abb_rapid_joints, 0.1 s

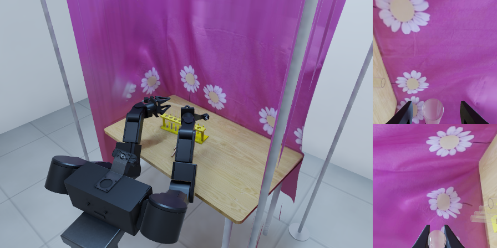R joints -52 -15 11 -79 -89 -43 11, 774 51 238, 88 48 1, 1 0 -100, 12. L joints 53 2 13 84 75 45 -49, 774 164 242, 85 -53 2, -1 2 100, 43. Torso joints 160. Base. Camera -303 -484 958, 74 37 -56, 45 -89 0
T_ROB_R: MoveAbsJ [-52.4,-15.0,10.5,-79.4,-89.2,-42.6,11.1], vmax, fine, tool0;
T_ROB_R: g_MoveTo 12.2;
T_ROB_L: MoveAbsJ [53.1,2.4,12.5,84.4,75.2,45.3,-48.7], vmax, fine, tool0;
T_ROB_L: g_MoveTo 42.8;
Set_torso [160.0];
Set_base [0.0,0.0,0.0];

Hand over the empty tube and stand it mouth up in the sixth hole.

T_ROB_R: g_MoveTo 5.3;
T_ROB_L: MoveAbsJ [53.1,1.8,12.5,84.4,75.2,45.3,-48.7], vmax, fine, tool0;
T_ROB_L: g_MoveTo 44.1;
